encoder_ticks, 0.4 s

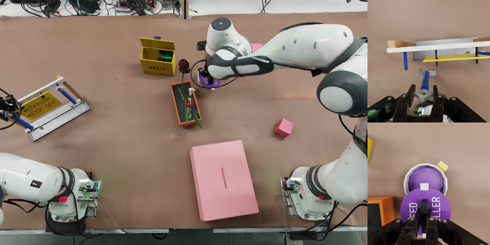R joints 29 30 10 -104 -8 134 34, 500 -115 99, 0 0 -100, 21 -98 0, 12. L joints -18 -63 43 -159 39 99 -33, 238 688 266, -6 2 -100, 50 -87 -4, 35. Camera -77 22 1045, 34 0 -94, -1 -100 0
2380,2394,2166,865,1954,3576,2434,12,1844,1330,2535,238,2488,3171,1669,35

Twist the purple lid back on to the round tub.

2380,2394,2166,865,1954,3576,2434,0,1912,1264,2610,194,2571,3194,1693,0
